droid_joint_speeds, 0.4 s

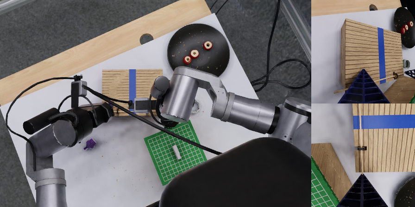R joints -28 -18 42 -88 -26 82 -108, 300 -66 67, 7 16 -99, 91 -41 0, 1. L joints -23 20 -17 -68 62 54 109, 390 77 69, 27 -60 -75, -36 -79 50, 0. Camera 171 29 1129, 15 -7 -99, -43 -90 0

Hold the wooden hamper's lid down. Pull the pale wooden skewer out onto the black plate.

[0.13, -0.16, -0.03, -0.19, -0.04, 0.00, -0.03, 1.00, 0.00, 0.00, 0.00, 0.01, 0.00, 0.00, 0.00, 1.00]
